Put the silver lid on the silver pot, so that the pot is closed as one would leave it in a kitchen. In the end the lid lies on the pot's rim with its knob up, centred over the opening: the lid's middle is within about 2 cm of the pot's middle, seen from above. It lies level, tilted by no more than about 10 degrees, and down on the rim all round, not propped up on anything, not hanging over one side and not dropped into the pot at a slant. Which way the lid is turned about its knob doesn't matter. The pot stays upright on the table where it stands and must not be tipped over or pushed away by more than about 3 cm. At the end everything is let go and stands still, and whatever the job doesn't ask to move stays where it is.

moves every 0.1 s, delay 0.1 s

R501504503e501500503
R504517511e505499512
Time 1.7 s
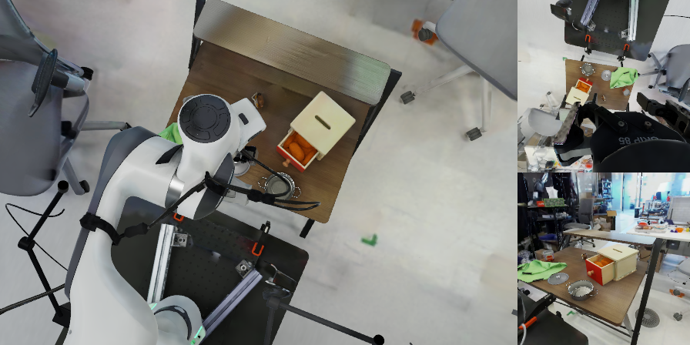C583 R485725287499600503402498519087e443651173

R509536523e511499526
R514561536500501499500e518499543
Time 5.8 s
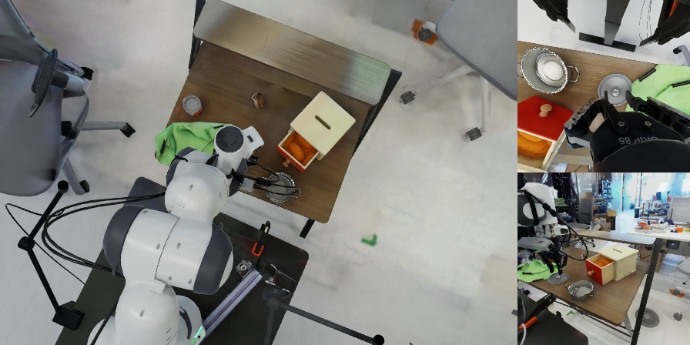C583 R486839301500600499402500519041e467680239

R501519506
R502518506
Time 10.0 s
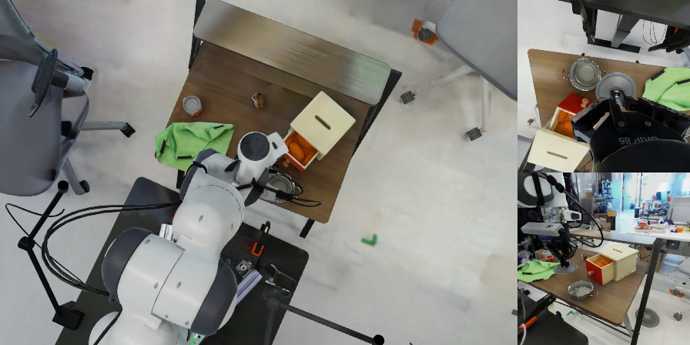C583 R505823292501600499402501522017e470670226

R536510476501497501490
R534515480501497501490
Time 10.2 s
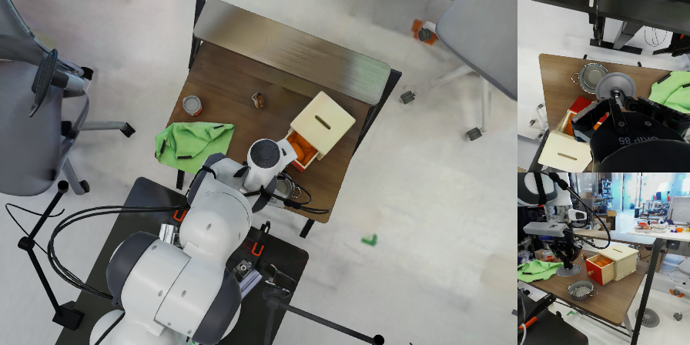C583 R510823287501600498402501522017e472669224

R527514487502497500490
R520520494502497500490
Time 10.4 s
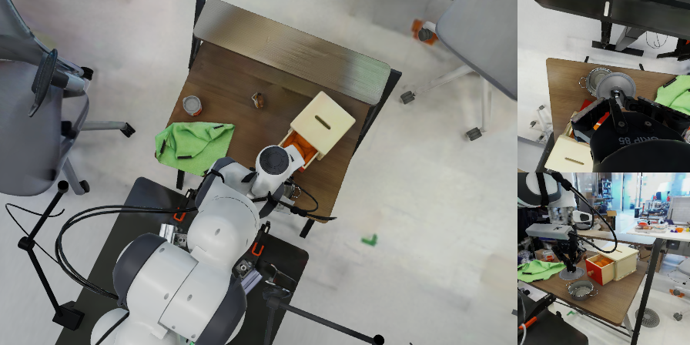C583 R515823283500600498402501522017e474669223

R515524499503497500490
R513527502503498500490
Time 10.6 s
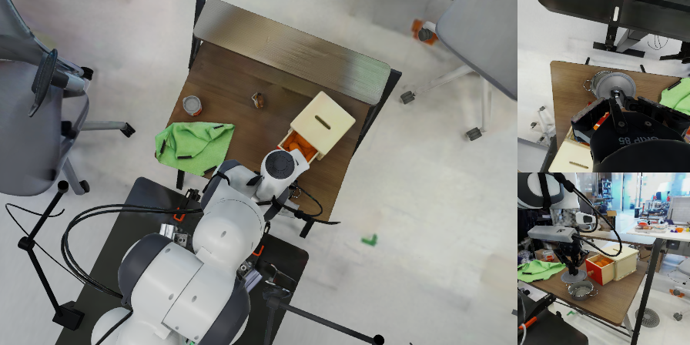C583 R517825281500600497402501522017e476670223

R513527503503498500490
R513525505503498500490
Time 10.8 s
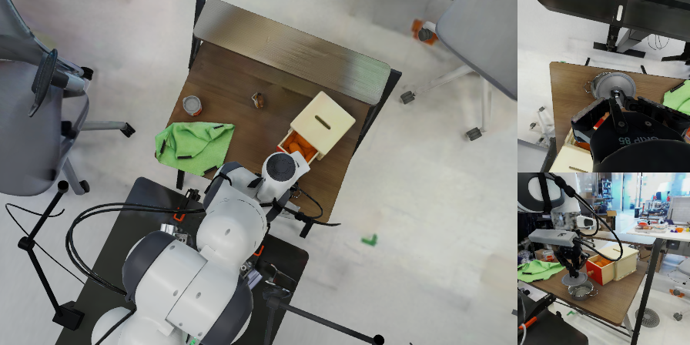C583 R517827280500600497402500521017e477671224

R513522507503498500490
R513520508503498500490
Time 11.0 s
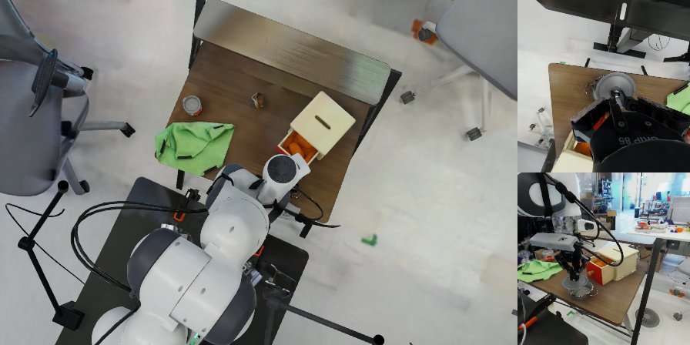C583 R518830279500600497402500522017e478672225

R513519508503498500490
R513518507503498499490
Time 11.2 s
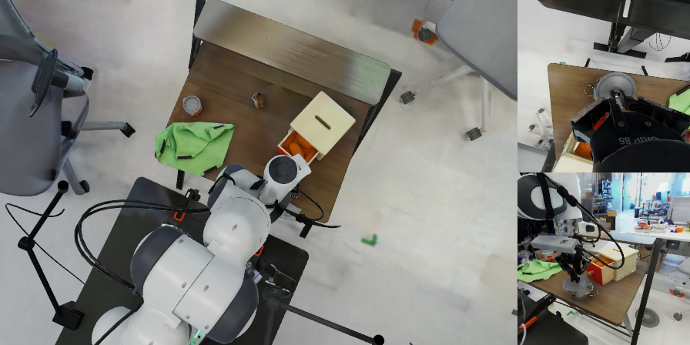C583 R518831279500600497402500522017e479673225

R513517507504498499490
R511515507504498499490
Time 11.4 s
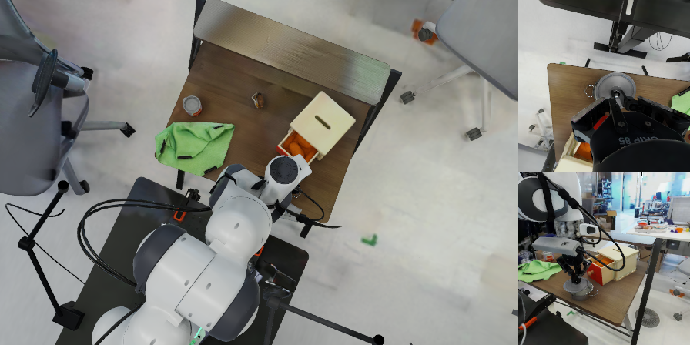C583 R519832279500600497402500522017e480674226

R510513507503497500490
R509511508503498500490
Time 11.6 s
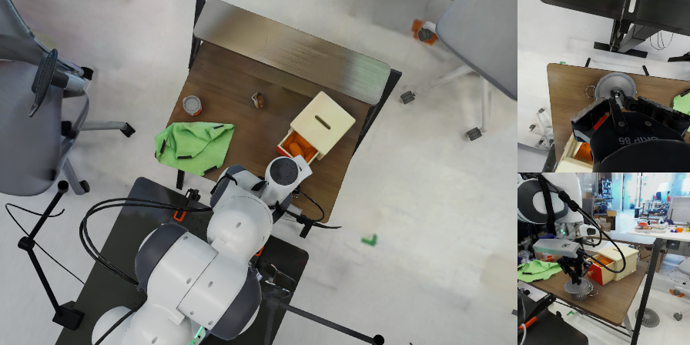C583 R519833278500600497402501522017e480675226

R509509509503498500490
R509509508503498500490
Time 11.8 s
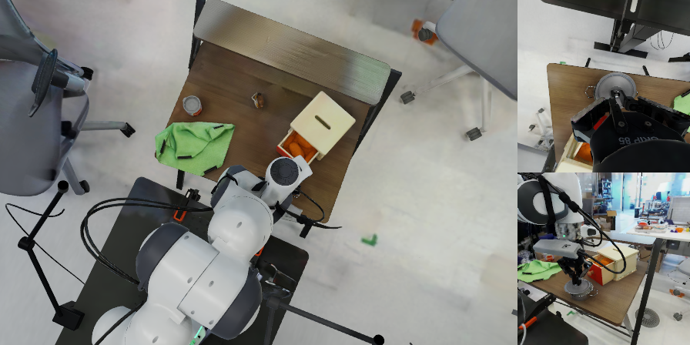C583 R520833278500600497402501521017e480675227

R508509508503498500490
R507509507503498500490
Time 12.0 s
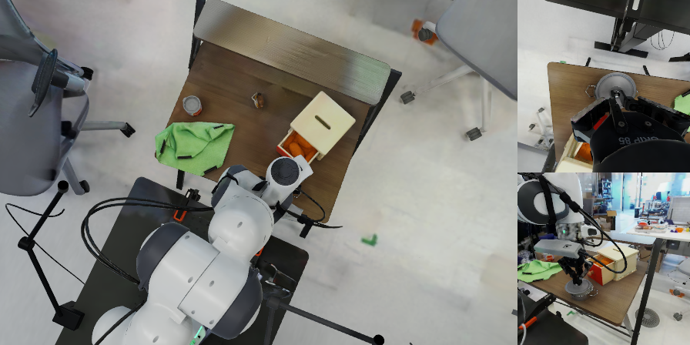C583 R521834279500600498402501521017e481676227

R503508506
R500505505
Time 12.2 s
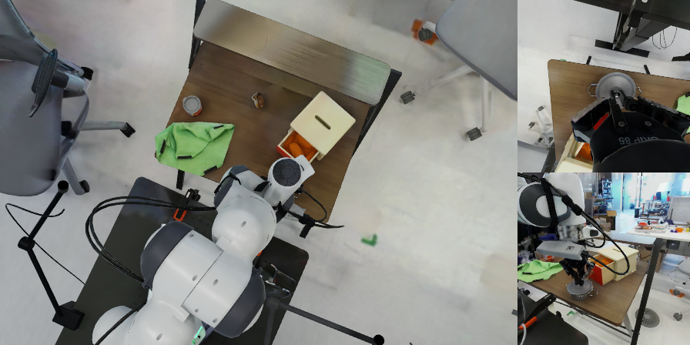C583 R522835279501600499402501520017e482677227

R499501503
R498498502
